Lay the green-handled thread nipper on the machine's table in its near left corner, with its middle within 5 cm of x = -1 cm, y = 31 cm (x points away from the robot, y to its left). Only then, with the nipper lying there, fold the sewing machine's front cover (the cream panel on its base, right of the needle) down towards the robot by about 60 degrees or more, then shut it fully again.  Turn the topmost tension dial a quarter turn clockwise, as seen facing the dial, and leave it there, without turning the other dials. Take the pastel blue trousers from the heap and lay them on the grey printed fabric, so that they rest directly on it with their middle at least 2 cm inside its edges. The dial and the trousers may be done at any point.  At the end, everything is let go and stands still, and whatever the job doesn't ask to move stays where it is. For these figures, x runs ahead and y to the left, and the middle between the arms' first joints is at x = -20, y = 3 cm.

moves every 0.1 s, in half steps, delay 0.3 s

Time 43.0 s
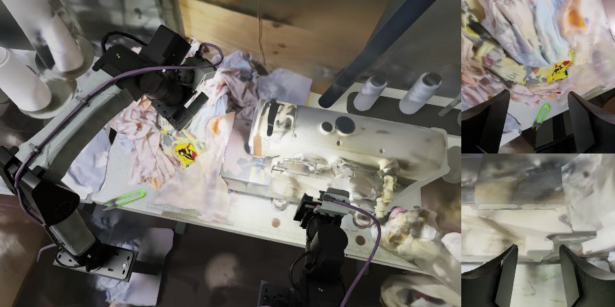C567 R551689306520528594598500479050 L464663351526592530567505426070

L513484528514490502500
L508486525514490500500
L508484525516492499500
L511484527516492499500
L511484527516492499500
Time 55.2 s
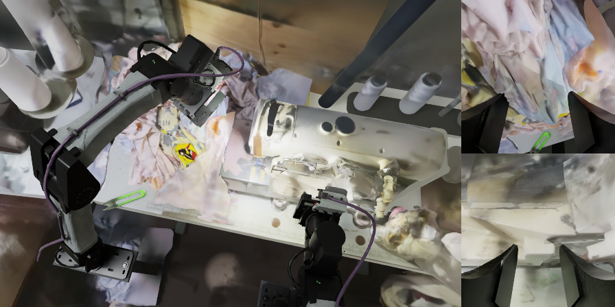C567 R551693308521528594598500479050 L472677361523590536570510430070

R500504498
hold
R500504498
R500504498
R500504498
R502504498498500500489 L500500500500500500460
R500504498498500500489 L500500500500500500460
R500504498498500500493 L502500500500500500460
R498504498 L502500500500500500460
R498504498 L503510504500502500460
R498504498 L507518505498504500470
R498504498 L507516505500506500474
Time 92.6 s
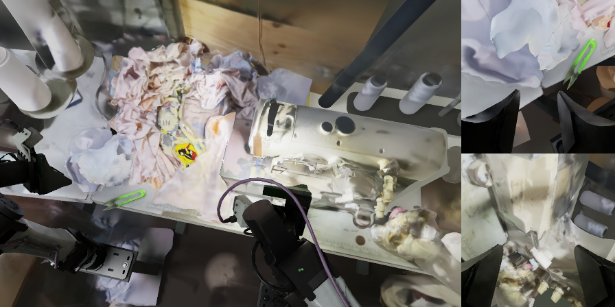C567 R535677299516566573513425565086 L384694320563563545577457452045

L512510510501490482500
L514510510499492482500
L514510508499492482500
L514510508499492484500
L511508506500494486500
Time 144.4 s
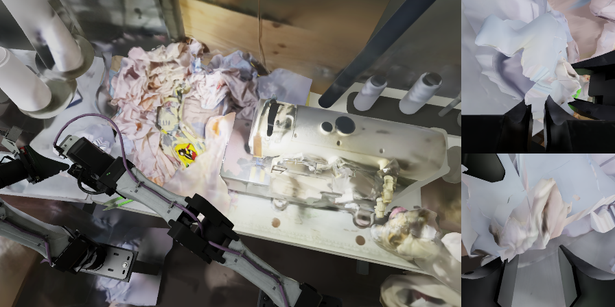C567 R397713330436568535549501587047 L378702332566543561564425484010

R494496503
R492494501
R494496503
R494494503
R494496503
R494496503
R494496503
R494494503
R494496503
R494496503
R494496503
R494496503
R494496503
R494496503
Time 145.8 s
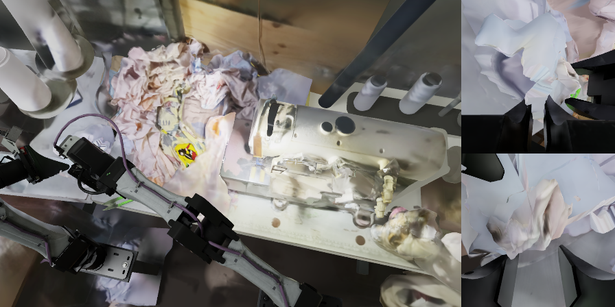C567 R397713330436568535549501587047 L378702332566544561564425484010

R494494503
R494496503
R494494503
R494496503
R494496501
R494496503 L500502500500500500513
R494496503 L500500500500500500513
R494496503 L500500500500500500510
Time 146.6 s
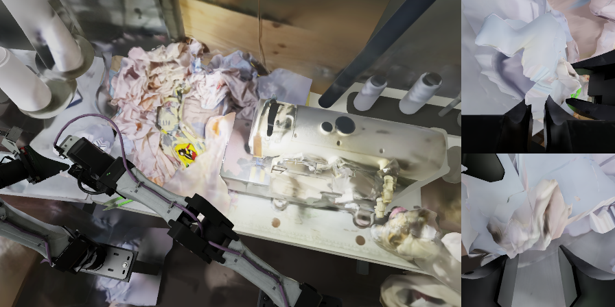C567 R397713330436568535549501587047 L378702332566544561564425484010

R502500500 L491500506
L491500508
R504500499 L491500508
R504500499 L491500506
R504500499 L491500506503500504514
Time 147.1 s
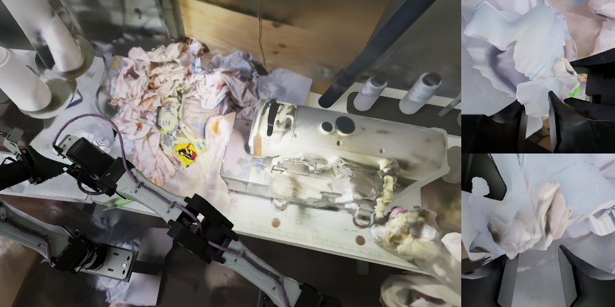C567 R395712330434566536549501587047 L379703331567543561563424485022

R504500499 L491500506503500504514
R504502497 L491500506503500504508
R506502497 L489500506
R506502497 L491500506
R506502497 L494502503
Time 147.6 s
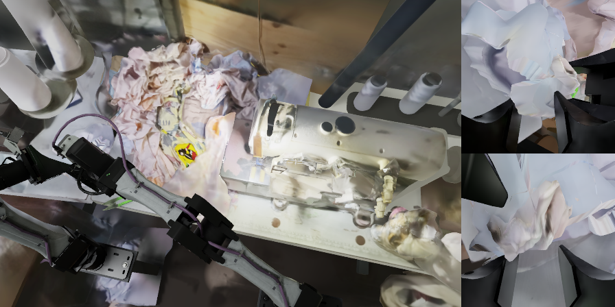C567 R395712330434566536549501587047 L379702332567543561563424485036

R506502497 L496504503
R506502497 L498504500
R515500493 L491500495
R523496490 L482498489
R530494487499502494500 L477496484
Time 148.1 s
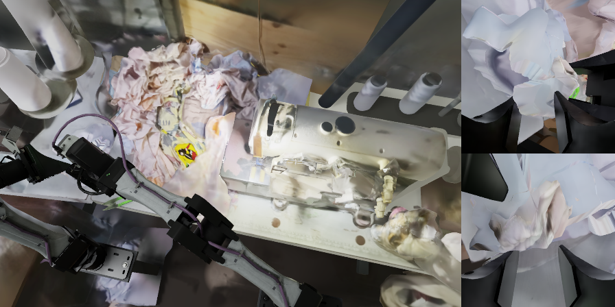C567 R395712330434566536549501587047 L378702332566543561564425484036

R538488483499502492500 L476496478
R551464477499502494500 L477496470
R566440468499502494500 L478492465
R555436476 L485494470497502494500
R552416481 L486492468497502494500
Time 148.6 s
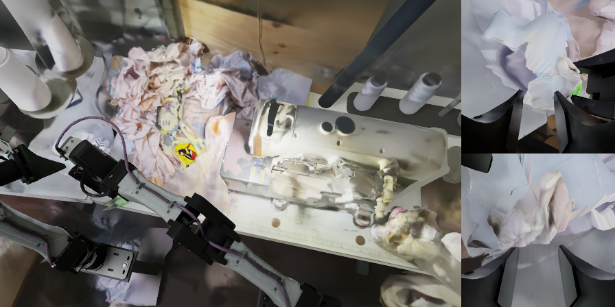C567 R399714327435568535549501587047 L373700330565544562566426484036

R554400483505502503500 L486490466497504494500
R547404488507502505500 L489492471497502494500
R549388488510502509500 L496496478499502494500
R558388486510502509500 L507500485499504492500
R564398483507502507500 L508502488497504492500
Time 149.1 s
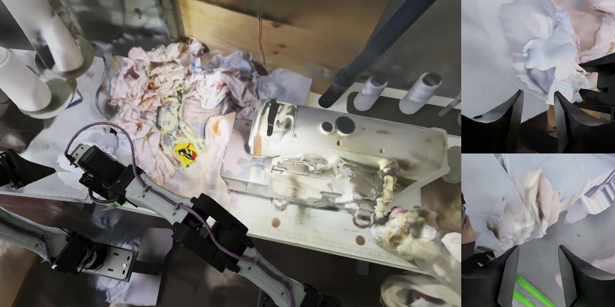C567 R408709322438571533549501587047 L368698327564545562566427484036

R566394485510502509500 L505504491497502494500
R570394484510502510500 L505504491
R579398478508500509500 L503504493
R559410490508500509500 L503502493
R561412491510500510500 L501502496
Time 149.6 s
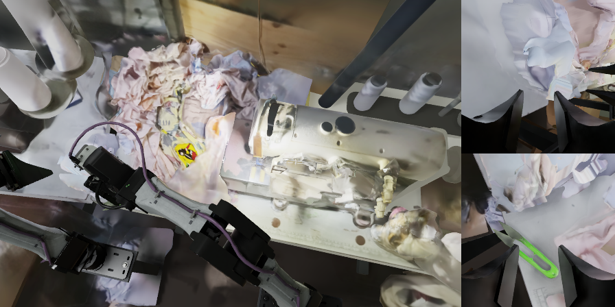C567 R419699315439572533549501587047 L369698326566544561565426483036

R575422487507500507500
R594426478507500503500
R569426490507500507500
R575430487507500505500
R586444481507500503500
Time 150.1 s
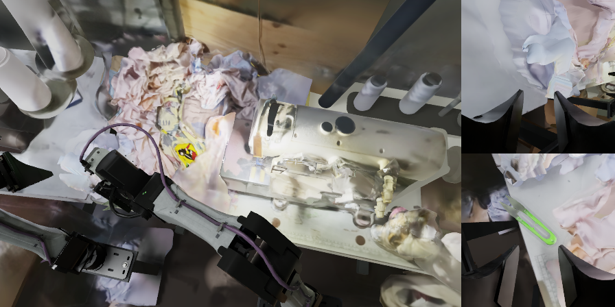C567 R429690310437570534549502587047 L369698325566543561564425484036

R605452472
R584454481
R582452484505498503500
R590464480
R605474474
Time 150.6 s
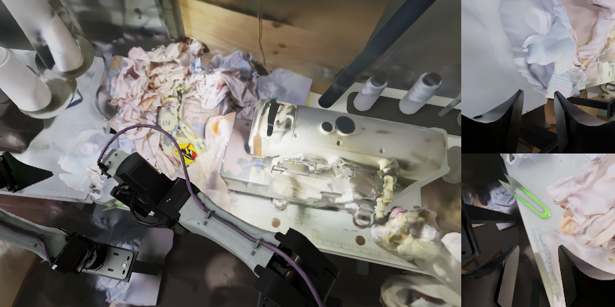C567 R441684306436569535550502587047 L369698325566543561564425484036

R588472479
R574470481506498501500
R566476481506496501500
R568484480
R562482483
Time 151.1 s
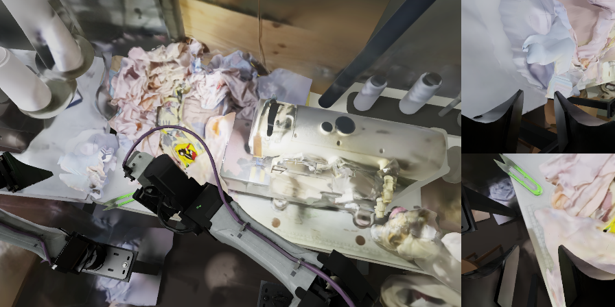C567 R452680304435567536550502587047 L369698325566543561564425484036

R554480485
R550484485
R548486486
R546488486
R544488486
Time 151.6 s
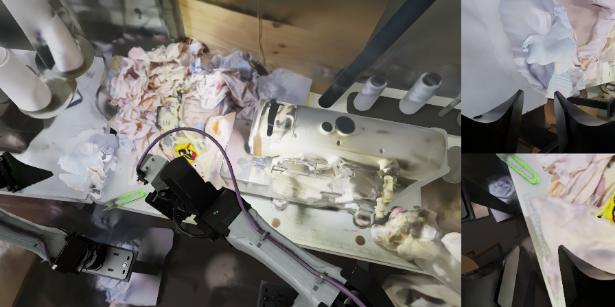C567 R460679301435567535549502587047 L369698325566543561564425484036

R544488486
R541488489
R535488490
R529488491
R529490489
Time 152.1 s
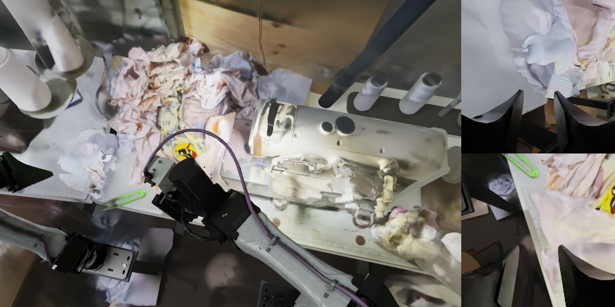C567 R463679301435567535549502587047 L369698325566543561564425484036

R527490491
R527490491
R523488494
R513490496
R506498497
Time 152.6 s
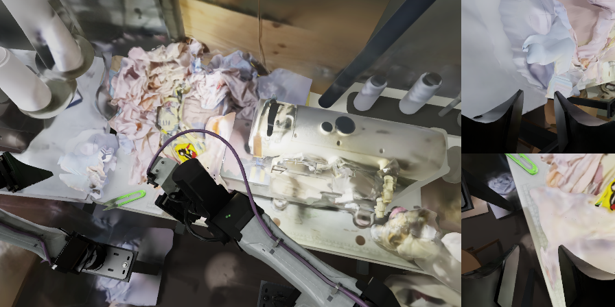C567 R465678300435568535549501587047 L369698325566543561564425484036

R502504498
R502504498
R500502500
hold
hold
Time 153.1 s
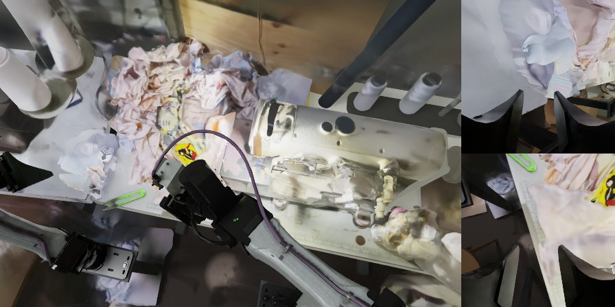C567 R467677299435567536548500587047 L369698325566543561564425484036

R472504515500508498489 L496494499
R446510530502516498489 L489490496
R432512540502520498493 L487486494
R415510547504524499492 L483478493500498500506
R410500554506528501492 L479470496502498502506
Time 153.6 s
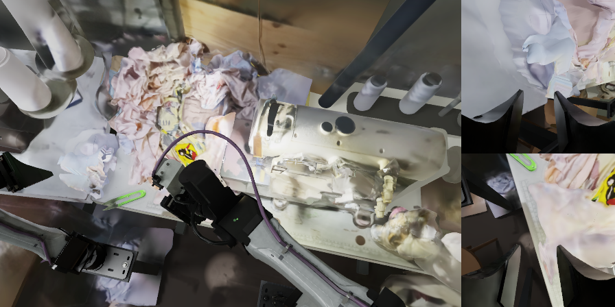C567 R465679299436568535549501587037 L369698325566543561564425484036

R414494553507526503495 L481468495
R412500554507526503492 L483462497503492504505
R414508553505528503493 L487454496503486504500
R417510549505526503495 L489450496503482504500
R417518551505526503493 L489438498503478504505
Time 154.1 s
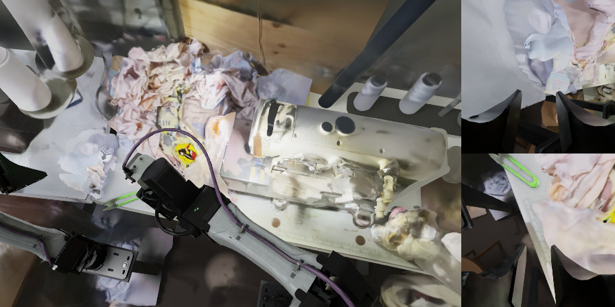C567 R451683304442572538555500583027 L366696323565543563563424487043

R418522555505526503494 L494432499505474503500
R426520551505524503500 L494438503505476503500
R428530553504524501494 L497452507507482503500
R430538555504524501494 L496466511507490503500
R440536551504522501500 L498478511507494503500
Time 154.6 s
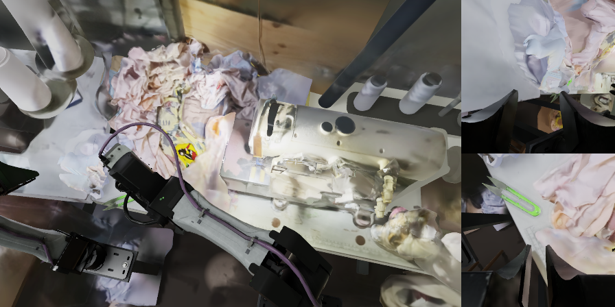C567 R436688312447573544564500577016 L363688321556545570565424497050

R441546549502522500500 L497480509507496505500
R440548551502524500500 L497480509509496507500
R441542547504522499500 L495480509509496507500
R448552541502520498495 L497482509507496507500
R457556534501518496495 L497486507505498505500
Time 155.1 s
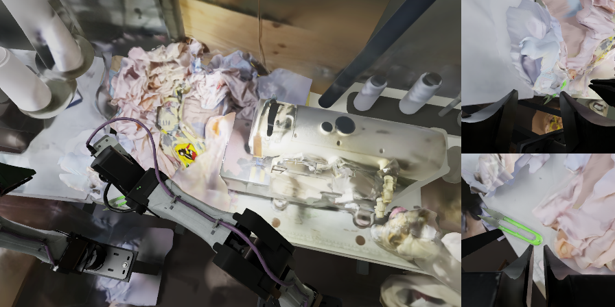C567 R425694320450572548570501572012 L363687321555544571564423499050

R464550528501516496500 L497494505
R473552523501512496500 L496500503
R479550518501510496500 L496502503
R479548518504510497500
R482540515504510497500
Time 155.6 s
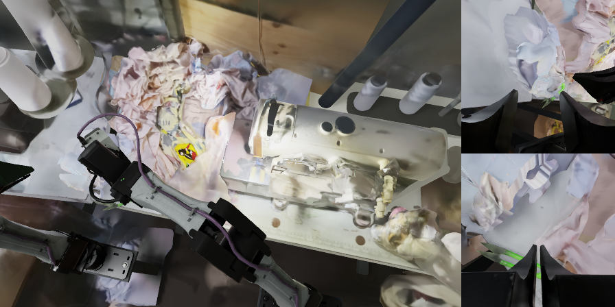C567 R418700326452572550573501568004 L363685322553543573565424498050

R482536515504510499500
R481530518504508501500
R479530518504508501500
R479532520504508501500
R479534520506508501500
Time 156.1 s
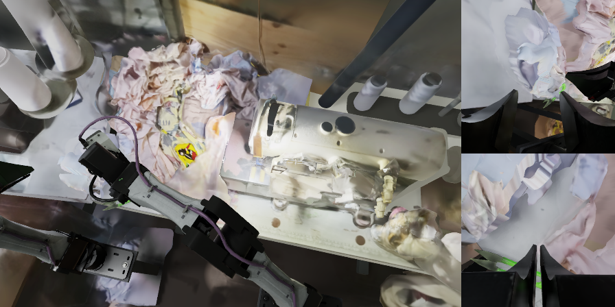C567 R417705327454574549574501568004 L363685322553543573566424498050

R481534519506508501500
R481528518506508501500
R483522517506508501500
R483518517507508503500
R485516517507508503500
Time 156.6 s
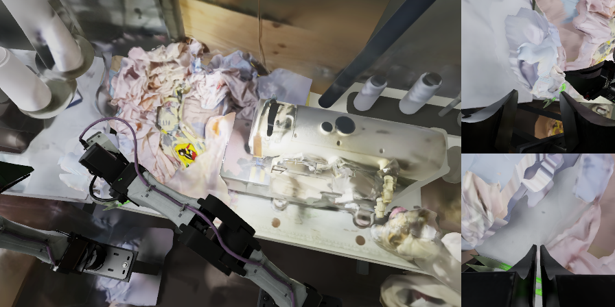C567 R416709327454574549574501568004 L363685322553543573566424498050

R487516517506508501500
R486518515506508501500
R490516512504508501500
R493512505502506502500
R494500503
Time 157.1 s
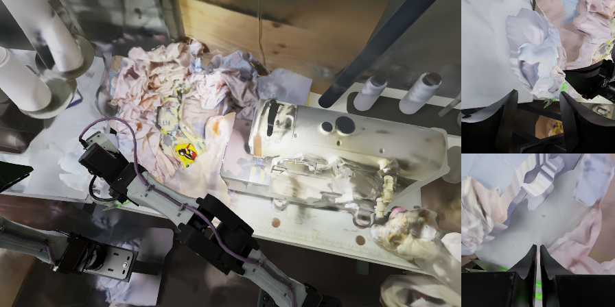C567 R415709329454573551574500567004 L363685322552543573566425497050

R494494501
R496494501
hold
hold
hold
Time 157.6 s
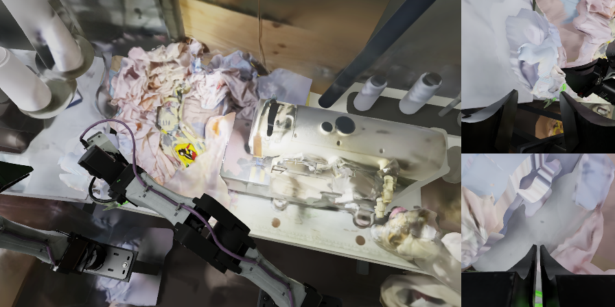C567 R414711330455572553576500565004 L363685322552543573566425497050

R498508498
R493514497
R489520496
R487526496
R486526498
R484522501
R483514507
R485512509
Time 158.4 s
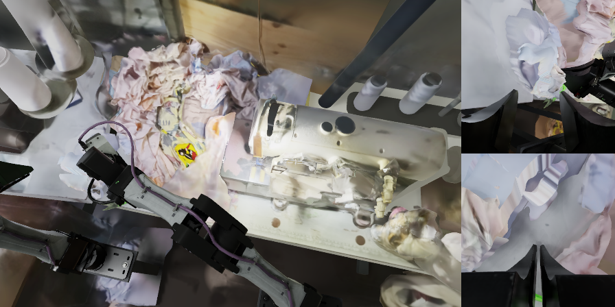C567 R412714329455572553576500565004 L363685322552543573566425497050

R485512509
R489516506497500494500
R493518505497500492500
R496520503494500491500
R496520501494500489500
